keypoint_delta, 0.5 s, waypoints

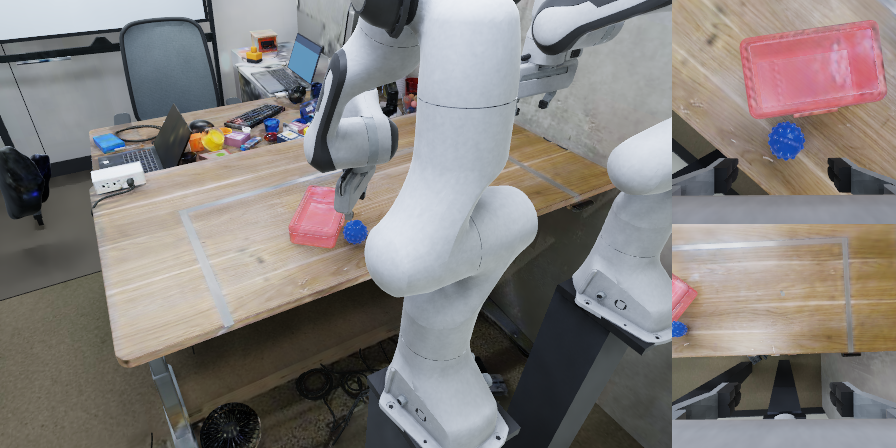R 452 413 1020, 0 100 1, 89 0 45, 78. L 47 609 904, 0 100 0, 35 0 94, 78. Camera 727, 0 59 80, 100 0 0

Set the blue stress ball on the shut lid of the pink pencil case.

L500554507491501500504499495
